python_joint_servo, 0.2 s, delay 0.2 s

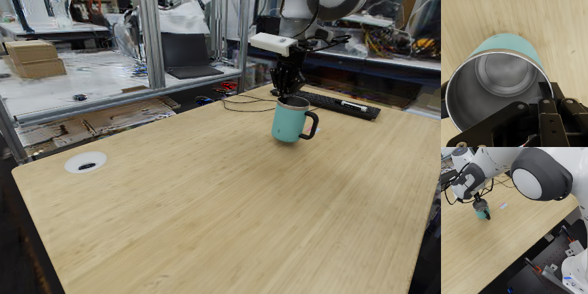R joints 12 37 -1 -102 1 142 116, 650 133 120, 3 1 -100, 96 -28 2, 5. Camera 314 746 360, 59 -62 -52, -71 -70 3
arm.servo_j([0.217, 0.649, -0.014, -1.785, 0.017, 2.473, 2.020])
arm.gripper.move(0.005)

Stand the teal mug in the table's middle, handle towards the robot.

arm.servo_j([0.233, 0.718, -0.021, -1.715, 0.021, 2.447, 2.065])
arm.gripper.move(0.000)
